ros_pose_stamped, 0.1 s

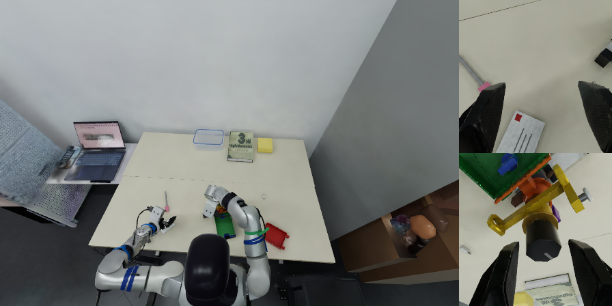R 337 13 153, 24 -9 -97, 39 92 1, 38. L 281 255 115, 74 -36 -57, -44 -90 0, 59. Camera -48 -63 1021, 62 3 -79, 2 -100 -2
right_pose: {position: {x: 0.3374, y: 0.0128, z: 0.1535}, orientation: {x: 0.199, y: 0.972, z: -0.019, w: 0.126}}
right_gripper: {position: 0.0381}
left_pose: {position: {x: 0.2806, y: 0.2555, z: 0.1150}, orientation: {x: 0.864, y: -0.198, z: 0.452, w: 0.104}}
left_gripper: {position: 0.0591}

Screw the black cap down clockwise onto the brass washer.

right_pose: {position: {x: 0.3357, y: 0.0141, z: 0.1534}, orientation: {x: 0.090, y: 0.988, z: -0.009, w: 0.129}}
right_gripper: {position: 0.0378}
left_pose: {position: {x: 0.2805, y: 0.2553, z: 0.1152}, orientation: {x: 0.864, y: -0.198, z: 0.452, w: 0.104}}
left_gripper: {position: 0.0598}
